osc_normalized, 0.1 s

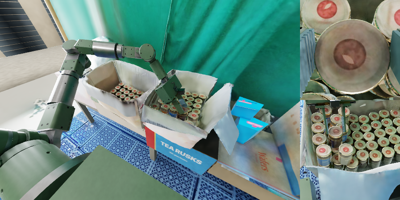R 478 -191 485, 23 80 -55, 96 -28 0, 86. L 505 61 234, -11 -66 -74, -99 4 11, 48. Base. Head 29 40. Camera 131 30 583, 67 37 -65, 46 -89 -3

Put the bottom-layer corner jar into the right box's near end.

[0.000, 0.000, 0.000, 0.000, 0.000, 0.000, -1.00, 0.034, 0.002, -0.092, -0.002, -0.001, 0.009, 0.92, 0.000, 0.000, 0.000, 0.000, 0.000]
